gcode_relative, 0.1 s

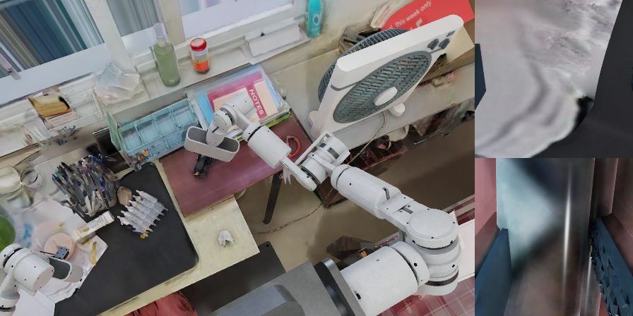R 560 -133 42, 15 19 -97, -62 -75 -24, 29. L 401 383 66, 1 0 -100, -67 -74 -1, 58. Camera 62 -8 1217, 35 -18 -92, -45 -89 0

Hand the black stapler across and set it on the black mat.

T1 G91 G1 X-2.4 Y1.5 Z4.5 A0.0 B0.0 C0.0 S18.4
